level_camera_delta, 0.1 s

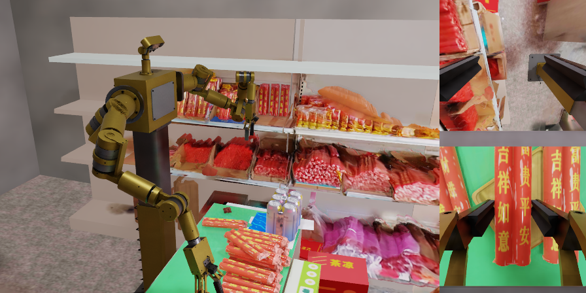R -12 943 1042, 32 93 -20, -55 1 -84, 55. L 179 762 2227, -2 100 -2, -35 -2 -94, 91. Camera 984, 0 34 94, 100 0 0

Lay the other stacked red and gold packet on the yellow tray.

R499507501500500500488 L500500500500500500500
